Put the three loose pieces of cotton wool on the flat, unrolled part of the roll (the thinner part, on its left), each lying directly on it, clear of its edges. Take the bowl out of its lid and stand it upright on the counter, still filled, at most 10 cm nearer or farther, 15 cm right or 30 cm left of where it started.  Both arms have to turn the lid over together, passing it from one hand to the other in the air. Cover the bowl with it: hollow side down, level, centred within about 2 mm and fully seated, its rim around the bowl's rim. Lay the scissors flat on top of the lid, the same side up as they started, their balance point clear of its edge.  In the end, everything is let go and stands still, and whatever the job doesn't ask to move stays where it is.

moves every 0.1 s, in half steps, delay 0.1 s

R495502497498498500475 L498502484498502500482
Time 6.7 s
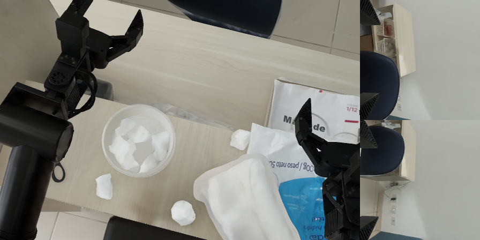C577 R577694306510528595599501489103e550684162 L468695361534529590593503464103e420688223

R490504494498496500475 L494504466498504500482
R479504489496494499479e543488480 L487510427497508503485
R471508482493490497490e557482472 L484518397493512504493e426480423
R455514476491484496500 L482524377489516505500e417468408
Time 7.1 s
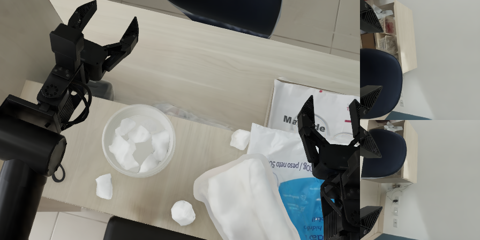C577 R574695305508530595600501492079e554683160 L468695351537530588592503460085e415687215

R446520472487482497500 L476524370490516509500
R437520467487480497500e541478474 L477524368491516506500
R436518466487480497500e546476475 L479526365491518504500
R436524464485480497500 L476528364488518503500
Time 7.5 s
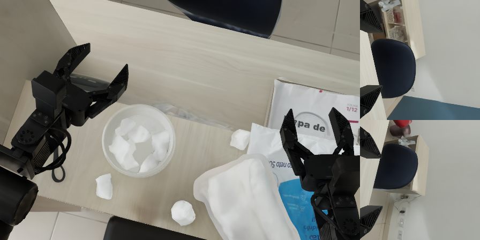C577 R564699299497538592600499504078e562679155 L464698327547536581586503449085e402679196

R434520464485480499500 L476528364488518503500
R434520464487478499500 L474528364489516505500
R434518464487478497500 L474530364489516505500
R436520466485480497500 L476532364489516507500
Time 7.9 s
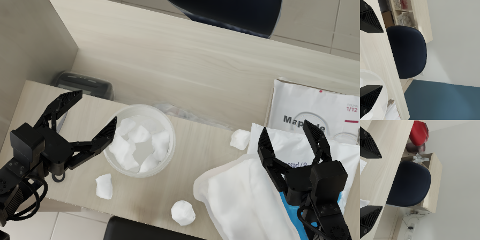C577 R551703292484547587598499518078e568676152 L461700301556540572579501438085e394662175

R437516467487480499500 L473536365489514507500
R447512473489482498500 L474536364489514507500
R453512476491486498500 L473538365489512507500
R461506482493488497500 L478534378489510507500
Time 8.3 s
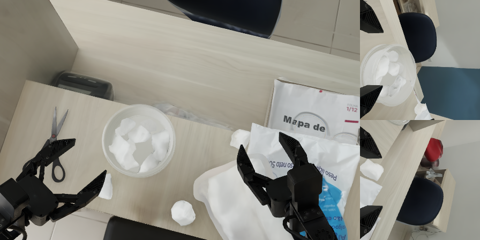C577 R539708285474556578595500532078e572675153 L456705272563545563570502429085e391639159

R468506485496490499500 L481532392489508507500e491412479
R480500492498492500500 L489522425493506504500e483438496
R486502493 L494518446492506502500
R493500497 L498508474
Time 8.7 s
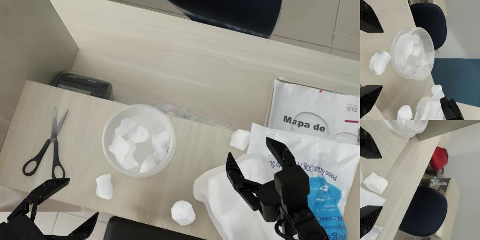C577 R535709282470558575593500536078e573675154 L454709258564549559567501426085e391626155

R496498499 L500504490
hold
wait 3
R499504504 L504504501
R498508509 L508508506
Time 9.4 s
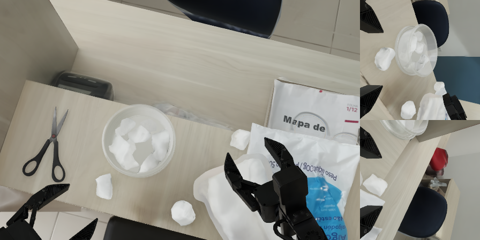C577 R534709282470558575593501537078e574675154 L454710256565550557566500425085e390625155

R498518517 L515518519
R496526526500500498500 L523524528
R493532530 L528528531
R489532531 L530530532
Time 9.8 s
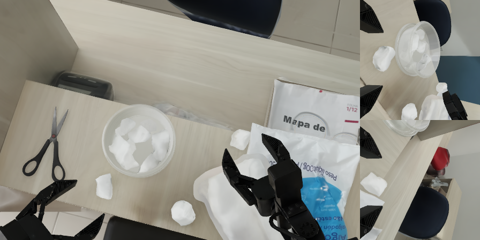C577 R533713286470559575593500537078e573677157 L457714259565551557566499425085e390631157

R490528527 L525526529
R490522521 L522518524
R495514515 L514512517
R496510511 L509508512
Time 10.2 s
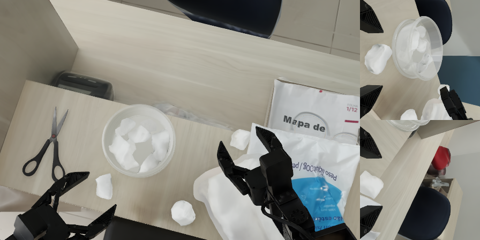C577 R531718290470559575593500537078e573679162 L462720263565550557566499425085e390640160

R499504506 L504504507
L501502504
hold
hold
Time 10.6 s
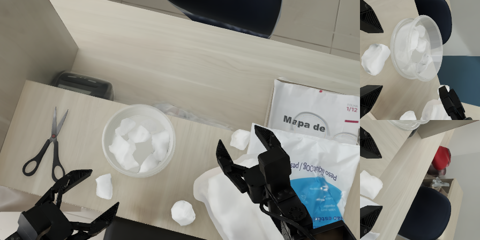C577 R531719291470559575593500537078e572679162 L462720264565550557566500425085e390642161

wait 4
R500500500500500500460 L500500500502500500460
R500500500500500500460 L500500500502500500460
R500500500500500500460 L500500500500500500460
R500500500500500500460 L500498500500500500460
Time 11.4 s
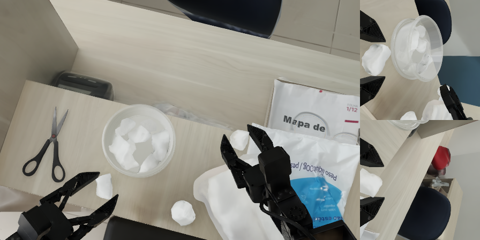C577 R531719291470559575593500537046e572679163 L462720264565550557566500425052e390642161

R500500500500500500472 L500498500500500500467
R500500500500500500482 L500500500500500500473
R500500500500500500482 L500500500500500500473
R500500500500500500482 L500500500500500500473
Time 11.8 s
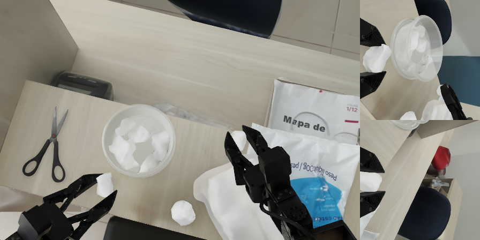C577 R531719291470559575593500537030e572679163 L462720264565550557566500425041e390641161

R500486500 L500484500
R500472500 L500470500
R500446498 L503454497
R499432496502498501490 L507448494500504500490
R497424468512490506490 L540446485502518501490
